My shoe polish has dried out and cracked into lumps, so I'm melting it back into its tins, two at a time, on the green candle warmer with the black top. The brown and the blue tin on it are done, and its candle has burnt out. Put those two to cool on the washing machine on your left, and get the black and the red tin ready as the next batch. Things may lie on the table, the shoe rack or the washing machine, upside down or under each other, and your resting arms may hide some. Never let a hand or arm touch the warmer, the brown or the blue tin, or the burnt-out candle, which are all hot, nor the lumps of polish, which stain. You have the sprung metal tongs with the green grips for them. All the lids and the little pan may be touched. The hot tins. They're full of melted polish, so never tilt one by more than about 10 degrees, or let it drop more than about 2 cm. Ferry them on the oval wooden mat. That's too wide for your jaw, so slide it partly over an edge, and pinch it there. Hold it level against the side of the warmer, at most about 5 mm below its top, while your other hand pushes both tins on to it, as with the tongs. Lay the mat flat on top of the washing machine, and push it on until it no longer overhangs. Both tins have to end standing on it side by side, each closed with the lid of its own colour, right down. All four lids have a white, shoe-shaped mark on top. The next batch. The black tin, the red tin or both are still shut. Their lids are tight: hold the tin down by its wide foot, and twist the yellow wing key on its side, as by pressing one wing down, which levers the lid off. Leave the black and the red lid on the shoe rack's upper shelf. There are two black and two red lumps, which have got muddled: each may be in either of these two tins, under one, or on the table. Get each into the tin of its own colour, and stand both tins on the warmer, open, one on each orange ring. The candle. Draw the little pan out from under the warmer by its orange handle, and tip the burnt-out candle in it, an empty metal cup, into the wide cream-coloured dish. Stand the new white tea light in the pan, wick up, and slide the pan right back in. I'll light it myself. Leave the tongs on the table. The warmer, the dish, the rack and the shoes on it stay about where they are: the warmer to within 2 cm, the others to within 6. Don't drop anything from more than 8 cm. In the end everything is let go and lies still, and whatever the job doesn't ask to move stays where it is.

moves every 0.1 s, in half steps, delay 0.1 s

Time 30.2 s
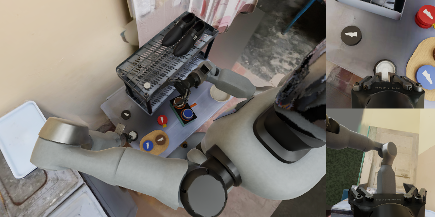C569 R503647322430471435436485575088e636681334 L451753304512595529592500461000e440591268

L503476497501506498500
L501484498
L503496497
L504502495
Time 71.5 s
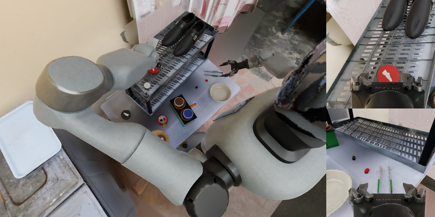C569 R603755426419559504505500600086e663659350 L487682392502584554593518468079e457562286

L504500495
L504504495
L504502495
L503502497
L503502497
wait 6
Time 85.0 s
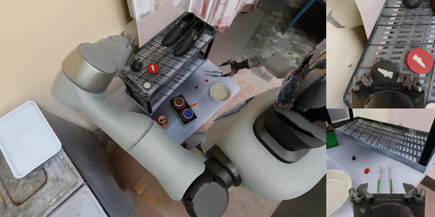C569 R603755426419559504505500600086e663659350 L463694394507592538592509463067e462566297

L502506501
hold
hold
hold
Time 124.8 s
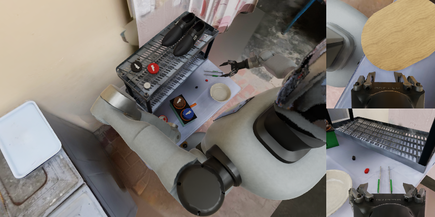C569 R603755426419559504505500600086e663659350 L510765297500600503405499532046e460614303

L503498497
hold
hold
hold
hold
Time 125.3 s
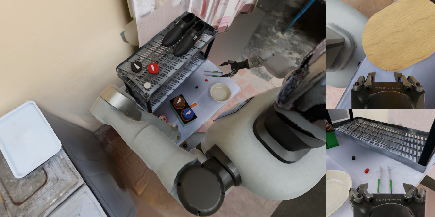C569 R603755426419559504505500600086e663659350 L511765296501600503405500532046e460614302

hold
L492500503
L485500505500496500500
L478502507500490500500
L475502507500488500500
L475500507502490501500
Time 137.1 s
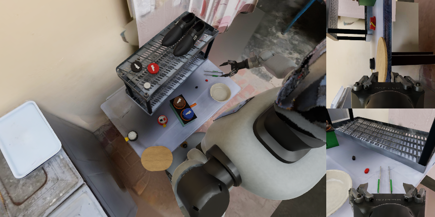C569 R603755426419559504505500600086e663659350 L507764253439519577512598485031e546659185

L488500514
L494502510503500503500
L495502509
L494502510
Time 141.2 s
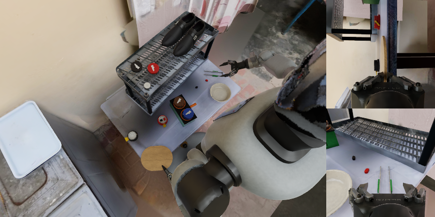C569 R603755426419559504505500600086e663659350 L502763260438513578508599490007e542663188

L498464506502502501493
L496464507
L496462507503504500495
L495456512504504501495
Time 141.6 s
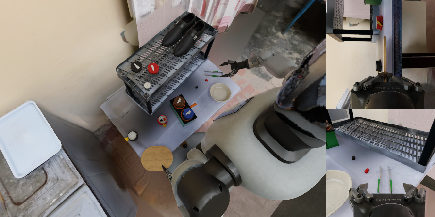C569 R603755426419559504505500600086e663659350 L502759260439514578509599489006e542659183

L495458512505504504495
L498460517505506504495
L498462517506510502495
L498460517506512502495
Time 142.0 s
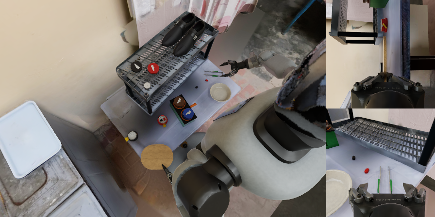C569 R603755426419559504505500600086e663659350 L501753262443513581508599489006e539654179

L500462518504514501495
L501460520506514502495
L501464517506510502495
L503466518504510501495
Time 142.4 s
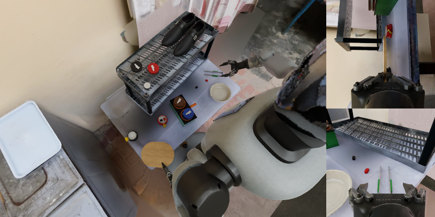C569 R603755426419559504505500600086e663659350 L501748265450512586507599490006e534651175

L504466520504512501495e488482487
L499472513506508502495e497490492
L495482506
L497486503
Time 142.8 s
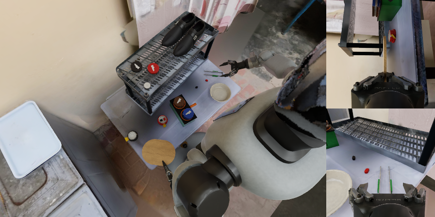C569 R603755426419559504505500600086e663659350 L502745266455512589506599490006e533649173

L499488504
L499488504
L499488504
L499488504
L499488504
L497492503
L499494502
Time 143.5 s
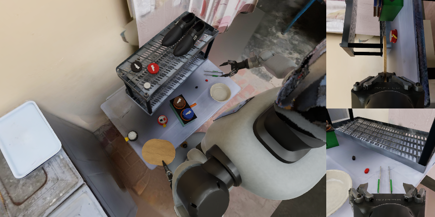C569 R603755426419559504505500600086e663659350 L502744267455510589506599491006e533649173

hold
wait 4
L500500516503506500495e490508505
L502504555510520498495e469528518
L504508602517538499495e441554536
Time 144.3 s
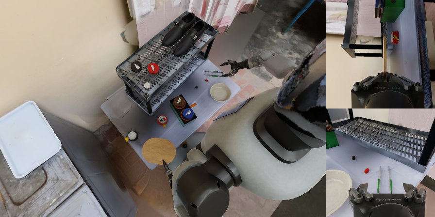C569 R603755426419559504505500600086e663659350 L503743272461507592506600495006e529652176

L504510632518552500495e417568555
L502514637516562503495e400570569
L494518625509564505495e392560578
L480522602502560507495e392546578
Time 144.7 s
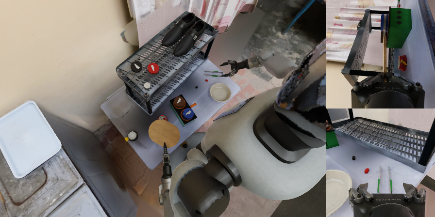C569 R603755426419559504505500600086e663659350 L505745299503495600505600504006e512663187

L472524577496552510495e401530573
L468522552492540509495e423516557
L476518527492524506495e453506536
L488510508497508503495e481502515
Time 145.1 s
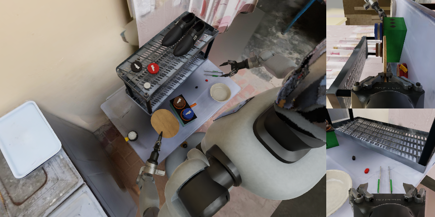C569 R603755426419559504505500600086e663659350 L499748311532499595500600501006e497668198

L498508499
L501506498
hold
hold
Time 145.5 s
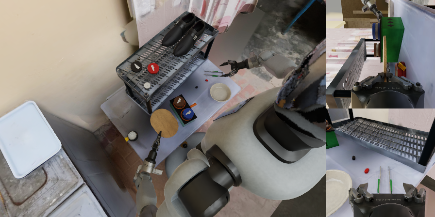C569 R603755426419559504505500600086e663659350 L499749311533500595500600500006e495669200

hold
R494508500500500500472
R489514501500502500472
R482524500500504500480
R482528500500504500495
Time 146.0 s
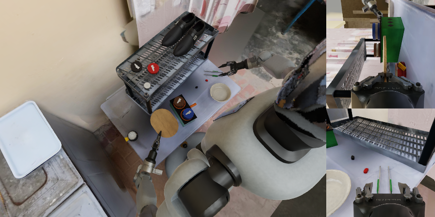C569 R601757427420559506507499600059e662660351 L499749311533500594500600500006e495669200

R484522500
R489518501
R492518501
R493518499
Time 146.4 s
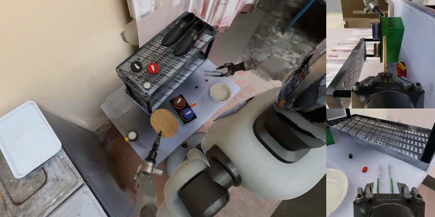C569 R599761427420559506508500600059e659662351 L499749311533500594500600500006e495669200

R494514500
R494514500
R494514500
R494514500
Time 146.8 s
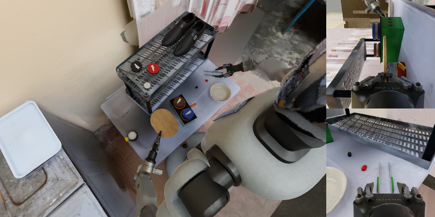C569 R598764427420559507508499600059e656664352 L499749311533500595500600500006e495669200

R497508500500500500477
R498504499500500500477
R498502499500500500483
R498502499500500500495
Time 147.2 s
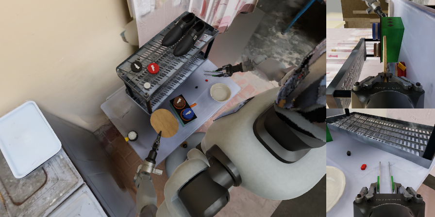C569 R598765427419559507508499600038e655664353 L499749311533500595500600500006e495669200

hold
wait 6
R500492497
R500482497
R502456501
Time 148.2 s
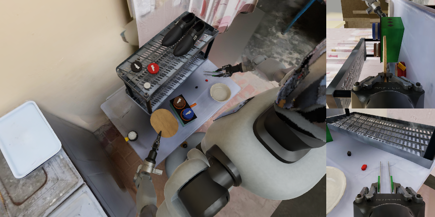C569 R597765426420559506508500600037e657663352 L499749311533500595500600500006e495669200

R502436507
R500444506
R499460504
R499478504
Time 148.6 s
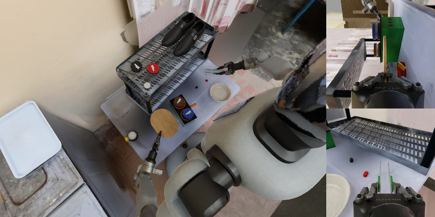C569 R598756426420559506508500600037e663660349 L499749311533500595500600500006e495669200

R500486506
R499492504
R500492506
R502492507
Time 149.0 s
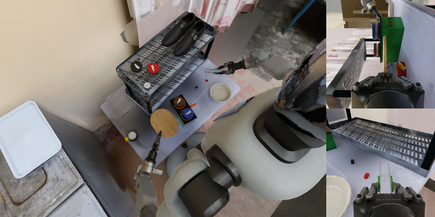C569 R597755426420559506507500600037e664659348 L499749311533500595500600500006e495669200

R502492507
R500496503
R500496503
R500496503
R500496503
R500496503
R500496503
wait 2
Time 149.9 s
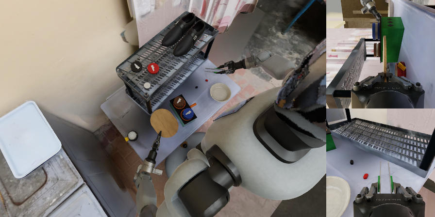C569 R598754427420559507508499600037e665659348 L499749311533500595500600500006e495669200

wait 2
R495496503e498498506
R478482507503492500500e497492516
R456464514507484501500e496484531
R432444523514476502500e496474544
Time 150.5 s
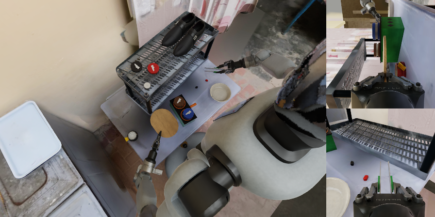C569 R594751428419559504503498600037e665657351 L499749311533500595500600500006e495669200

R421430521517470502500e496464553
R414420513517466502500e498454557
R417416504517464499500e501444559
R426416491518462497500e505434558
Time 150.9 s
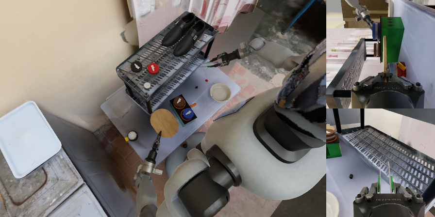C569 R578736430419559492481487597037e664648362 L499749311533500595500600500006e495669200

R439418478517462496500e508424555
R458426466514464493500e512418547
R479434455512466492500e517414539
R499442446509470492500e520412528
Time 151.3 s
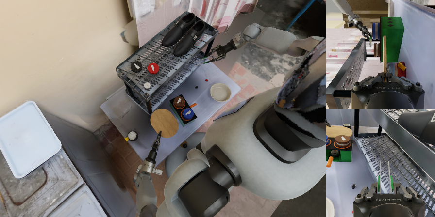C569 R570723425424562481460479589037e666635371 L499749311533500595500600500006e495669200

R516452439505476491500e522412517
R530462436502480491500e525416508
R541468432498484493500e525424498
R547474432495488493500e526432488
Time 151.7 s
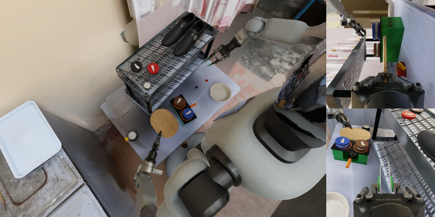C569 R575713412433567470444480581037e672616373 L499749311533500595500600500006e495669200

R547476435494492495500e526440483
R541478438494496498500e526450480
R536484444493498499500e523458477
R527486451493500499500e517470480
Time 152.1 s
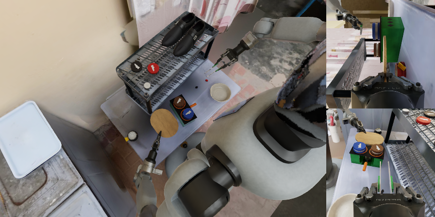C569 R584709399435568465441485580037e677606370 L499749311533500595500600500006e495669200

R518490465e513478485
R510492480497500500500e509488489
R504498490e503496497
hold
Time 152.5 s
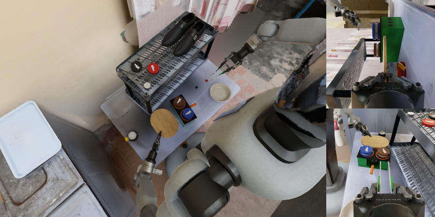C569 R586708394436567463441488580037e679602367 L499749311533500595500600500006e495669200

hold
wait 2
R490502496e497504503
R464510487497500500500e488512514
R427520471493500499500e475526529
